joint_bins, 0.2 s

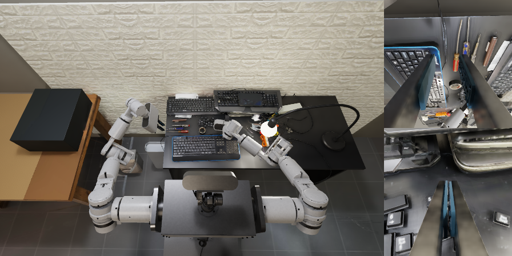R joints -39 92 31 -57 -3 64 66, 664 -178 29, 76 -11 -65, -14 -99 0, 1. L joints -141 -79 128 -80 -54 97 -131, 539 253 138, 7 -38 -92, 100 -1 8, 26. Camera -113 38 1283, 49 2 -87, 1 -100 -2

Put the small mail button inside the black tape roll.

128 129 128 131 127 126 128 4 128 128 128 128 128 128 128 69
